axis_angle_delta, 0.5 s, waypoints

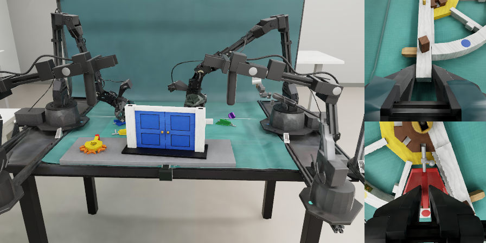R -14 -85 28, 5 10 -99, 93 -36 1, 7. L 22 142 13, 3 -83 -56, -100 -3 0, 19. Camera -1175 -92 477, 93 4 -36, 5 -100 0

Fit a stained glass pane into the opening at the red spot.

right position: -0.1 -0.2 -0.4; rotation: -0.78 -0.11 0.62 0.6; gripper: 2.8
left position: 0.0 0.0 0.0; gripper: 1.2
